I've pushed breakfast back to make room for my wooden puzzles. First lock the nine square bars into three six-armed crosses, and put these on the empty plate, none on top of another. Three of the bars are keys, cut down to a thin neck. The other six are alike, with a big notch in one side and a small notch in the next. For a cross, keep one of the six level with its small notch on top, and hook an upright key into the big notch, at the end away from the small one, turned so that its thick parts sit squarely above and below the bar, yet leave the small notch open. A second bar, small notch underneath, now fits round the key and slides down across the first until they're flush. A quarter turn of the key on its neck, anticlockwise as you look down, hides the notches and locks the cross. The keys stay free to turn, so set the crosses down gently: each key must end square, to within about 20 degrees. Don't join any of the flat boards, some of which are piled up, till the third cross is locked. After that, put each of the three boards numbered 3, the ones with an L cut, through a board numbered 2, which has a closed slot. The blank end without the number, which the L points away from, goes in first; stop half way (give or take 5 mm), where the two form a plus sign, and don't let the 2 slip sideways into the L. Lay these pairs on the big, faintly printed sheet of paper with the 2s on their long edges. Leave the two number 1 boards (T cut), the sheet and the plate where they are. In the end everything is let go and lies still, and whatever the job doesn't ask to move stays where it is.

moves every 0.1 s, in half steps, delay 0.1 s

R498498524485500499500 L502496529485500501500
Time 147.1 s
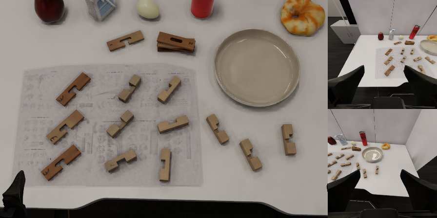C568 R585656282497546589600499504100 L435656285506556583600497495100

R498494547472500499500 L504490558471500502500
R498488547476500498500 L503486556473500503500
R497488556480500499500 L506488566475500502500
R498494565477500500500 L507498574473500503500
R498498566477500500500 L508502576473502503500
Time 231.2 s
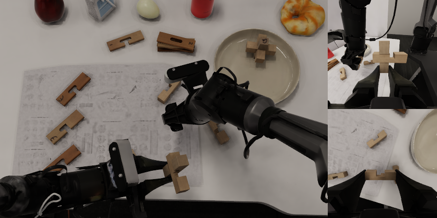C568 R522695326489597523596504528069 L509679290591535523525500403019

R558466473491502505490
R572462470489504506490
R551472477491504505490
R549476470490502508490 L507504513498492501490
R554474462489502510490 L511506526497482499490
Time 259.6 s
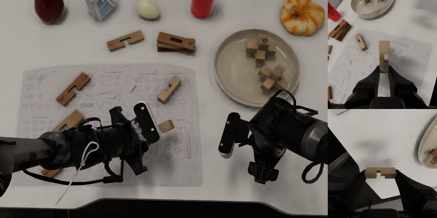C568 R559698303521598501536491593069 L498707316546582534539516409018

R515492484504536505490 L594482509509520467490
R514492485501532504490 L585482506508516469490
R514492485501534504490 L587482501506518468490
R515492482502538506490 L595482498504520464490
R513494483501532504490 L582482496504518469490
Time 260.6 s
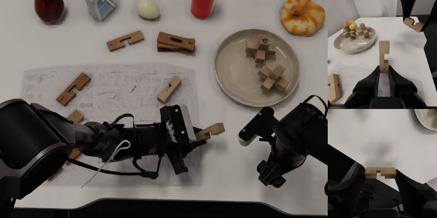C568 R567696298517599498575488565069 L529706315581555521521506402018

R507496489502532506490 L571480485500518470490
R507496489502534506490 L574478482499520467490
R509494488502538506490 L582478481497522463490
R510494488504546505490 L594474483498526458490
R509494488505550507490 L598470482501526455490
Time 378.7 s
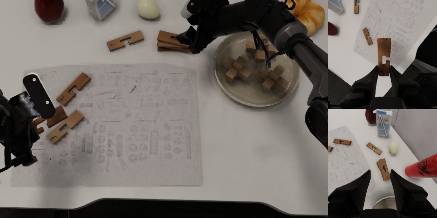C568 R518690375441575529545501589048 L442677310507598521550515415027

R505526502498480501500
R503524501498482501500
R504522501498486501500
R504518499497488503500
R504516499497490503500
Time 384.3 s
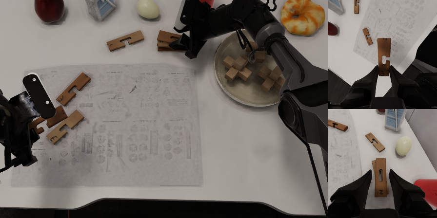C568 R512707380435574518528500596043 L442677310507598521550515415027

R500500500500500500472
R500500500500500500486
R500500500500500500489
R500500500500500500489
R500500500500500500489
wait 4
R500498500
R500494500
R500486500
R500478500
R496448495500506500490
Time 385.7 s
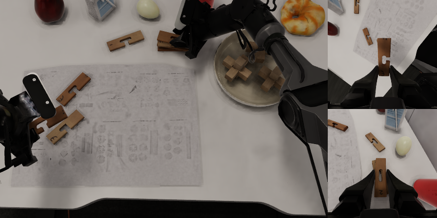C568 R512707380436574518528500596027 L442677310507598521550515415027

R494418489498514501490
R481406481496528501490
R470414477494538502490
R465432472493546505490
R463446469492548507490
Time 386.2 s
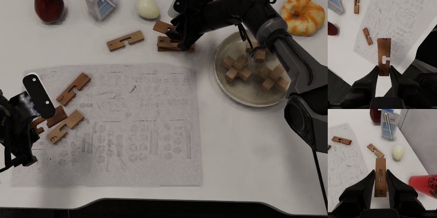C568 R508692377440575528546503589027 L442677310507598521550515415027

R464452464493548511490
R466452463495548515490
R464452460496546518490
R464452458497546522490
R462454452499542526490
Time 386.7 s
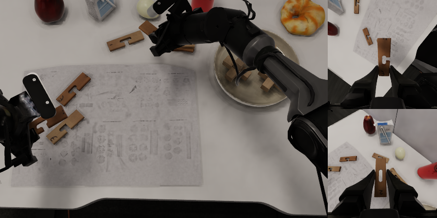C568 R499684368446572543571512569027 L442677310507598521550515415027

R462454448500540530490
R461454444499536534490
R460452440499532539490
R473464461501522527490
R473464459500518530490
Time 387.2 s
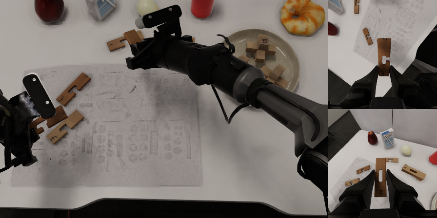C568 R490677355444562555582530549027 L442677310507598521550515415027

R467464450499516532490
R474468458499512528490
R469468449496510531490
R467466444496510536490
R472470453495508534490
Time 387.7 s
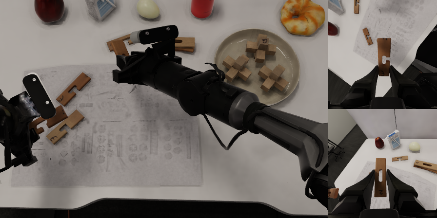C568 R485673346439554559579544542027 L442677310507598521550515415027

R468472446495504534490
R465472438493500534490
R470474445494500532490
R466476440492496532490
R462478435491496533490
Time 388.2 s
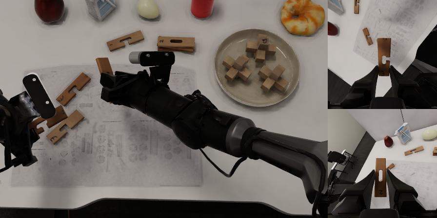C568 R478669334430543558569563536027 L442677310507598521550515415027

R466480440491494529490
R461486450494494524490
R461492463496496518490
R461496469497496514490
R466504476495496510490
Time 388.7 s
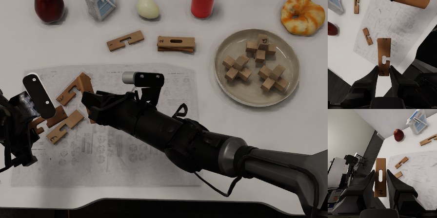C568 R469668323422534552555576534027 L442677310507598521550515415027

R479500488496498508490
R480496499498500507490
R480494503
R477496502
R480498503
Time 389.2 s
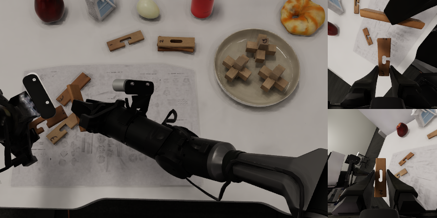C568 R465670321420533551553579532027 L442677310507598521550515415027

R482498502
R482498504
R482498504
R488496502
R494496502
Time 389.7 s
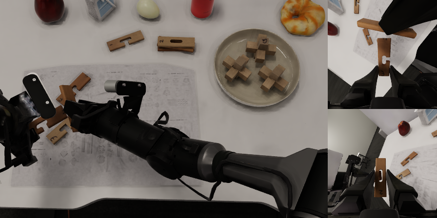C568 R462670321420533551552579532027 L442677310507598521550515415027

R496496501
R499496503
R499496503
R499496503
R499496503
hold
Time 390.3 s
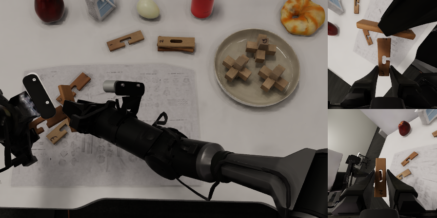C568 R461670321420532551553579532027 L442677310507598521550515415027

hold
hold
hold
R492502494502502499490
R483506487
R482506485
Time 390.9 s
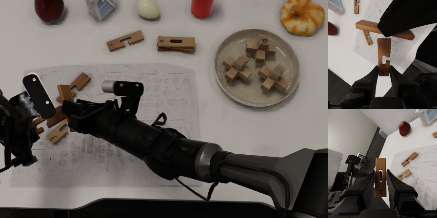C568 R461670321421532552553578532027 L442677310507598521550515415027

R485504488
R495502498
R498502501
R500508500500500500490
R501512502
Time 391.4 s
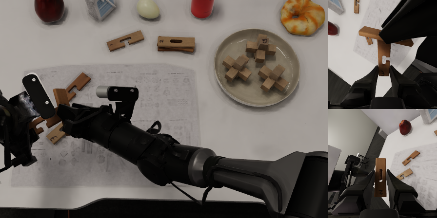C568 R459671320421532552553578532027 L442678310506598521550515415027

R502516499497500503490
R502518499496498508490
R503516497492494520490
R502516495488492532490
R502514493484490540490
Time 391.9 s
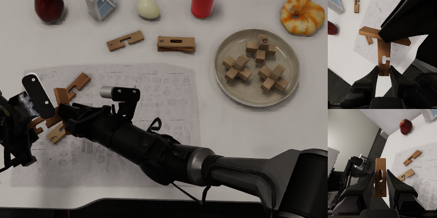C568 R459673320419527552547583531027 L442678310506598521551515415027

R499514492483488542490
R500512494483486542490
R501508496484486544490
R500502500486488537490
R500494506489490527490
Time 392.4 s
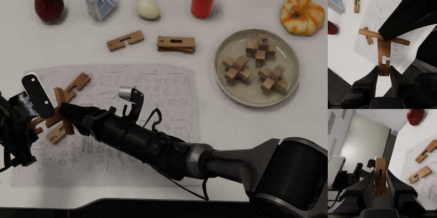C568 R458674321410503544514596523027 L442678310506598521551515415027

R500490511493494515490
R500486513496496508490
R500488511499492503490
R499488509498488501490
R498490507497478499490
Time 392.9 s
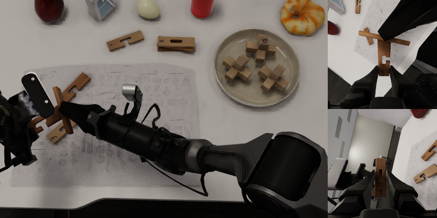C568 R457673321408499540508598520027 L442677310506597522551516416027

R495492504498472494490
R496494501498470494490
R497496497498472494490
R495498493499482496490
R494500489497492499490
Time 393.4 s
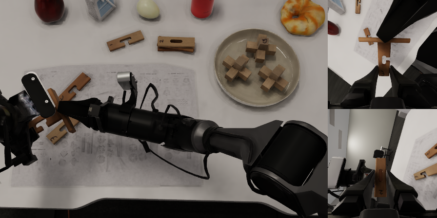C568 R456673321402503521507598520027 L442677310507597522551515415027

R494500489
R495500491
R495498493
hold
hold
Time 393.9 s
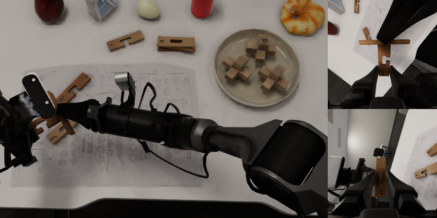C568 R456674320402503521507598520027 L442678310507598521551515415027

hold
R493500492
R485500488499502503490
R479502484
R478502485
R478500487
R481500488
